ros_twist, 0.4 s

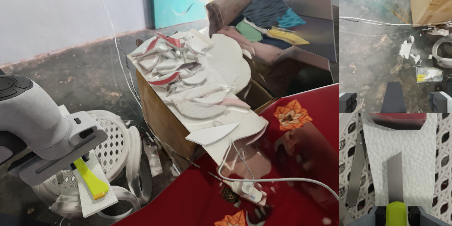R 388 -317 33, 0 0 -100, 95 30 0, 24. L 329 334 311, -2 -1 -100, 1 -100 1, 78. Camera 536 -604 492, 27 57 -78, 90 -43 0

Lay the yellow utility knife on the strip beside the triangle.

right_twist: {linear: {x: -0.001, y: 0.001, z: 0.000}, angular: {x: 0.00, y: 0.00, z: 0.00}}
right_gripper: {position: 0.017}
left_twist: {linear: {x: 0.000, y: 0.000, z: 0.000}, angular: {x: 0.00, y: 0.00, z: 0.00}}
left_gripper: {position: 0.078}
